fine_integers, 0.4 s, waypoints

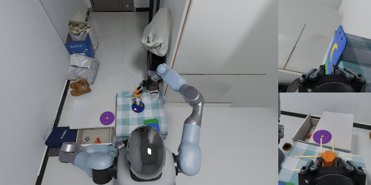R 595 17 275, -18 69 -70, 97 25 0, 32. L 310 -7 39, 51 -85 -13, -28 -2 -96, 18. Camera -81 20 1327, 54 -1 -84, -5 -100 -2
59484,1727,27546,-14935,-19350,-6201,3185,31047,-677,3853,-8653,20591,-19343,1821

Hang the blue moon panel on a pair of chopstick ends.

59504,1738,27554,-14929,-19353,-6201,0,24603,-1727,647,-5228,19275,-19250,1796
